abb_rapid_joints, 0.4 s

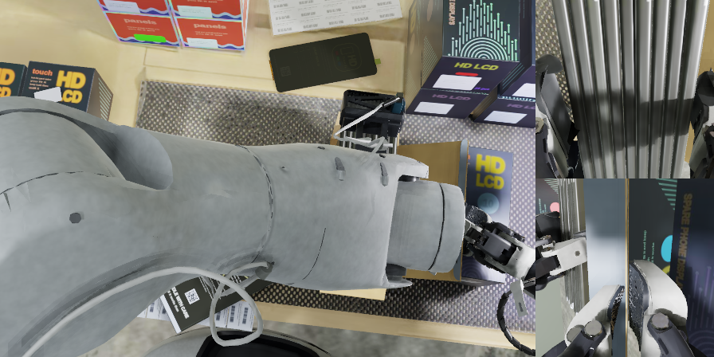R joints -94 -39 91 -116 11 14 54, 378 -188 156, 42 73 -54, 6 -61 -79, 2. L joints -37 -109 45 -85 -116 43 3, 391 -77 138, 29 2 -96, 8 -100 1, 78. Camera 225 11 894, 21 4 -98, 20 -98 0
T_ROB_R: MoveAbsJ [-93.8,-39.1,91.0,-115.9,10.8,13.6,53.7], vmax, fine, tool0;
T_ROB_R: g_MoveTo 2.2;
T_ROB_L: MoveAbsJ [-36.8,-108.6,44.8,-84.6,-116.5,42.8,3.1], vmax, fine, tool0;
T_ROB_L: g_MoveTo 77.9;

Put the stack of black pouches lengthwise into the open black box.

T_ROB_R: g_MoveTo 0.0;
T_ROB_L: MoveAbsJ [-32.8,-108.3,44.5,-83.3,-114.7,43.5,5.1], vmax, fine, tool0;
T_ROB_L: g_MoveTo 37.6;
